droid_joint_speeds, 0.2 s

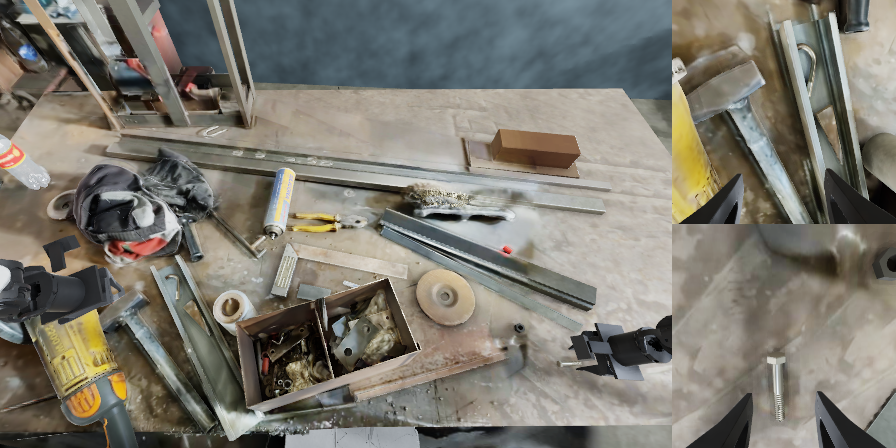R joints -6 -88 58 104 -9 -3 36, 290 -463 46, 1 28 -96, 100 -1 0, 38. L joints -50 67 27 -115 119 44 -43, 375 503 186, 28 -6 -96, 35 -92 16, 50. Torso joints -47. Base. Head 0 58. Camera 160 61 807, 53 0 -85, 0 -100 0

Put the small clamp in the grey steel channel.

[0.00, 0.03, 0.01, 0.00, 0.17, 0.00, 0.00, 0.57, 0.00, 0.00, 0.00, 0.00, 0.00, 0.00, 0.00, 0.44, 0.000, 0.000, 0.000, 0.00, 0.00, 0.00]
